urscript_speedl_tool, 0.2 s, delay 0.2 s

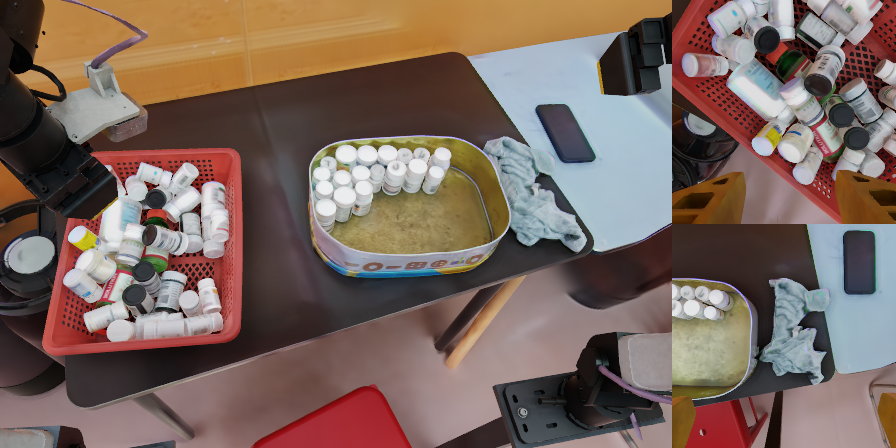R 368 323 400, -7 89 46, 99 -1 17, 94. L -244 443 309, 6 98 19, 76 8 -65, 46. Camera 640, 7 85 52, 100 -8 0

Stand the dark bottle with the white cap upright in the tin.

speedl(in_tool([0.000, 0.000, 0.000, 0.00, 0.00, 0.00]), a=5) # right
rq_move(0) # right
speedl(in_tool([0.033, 0.015, 0.062, -0.12, -0.12, 0.40]), a=5) # left
rq_move(133) # left
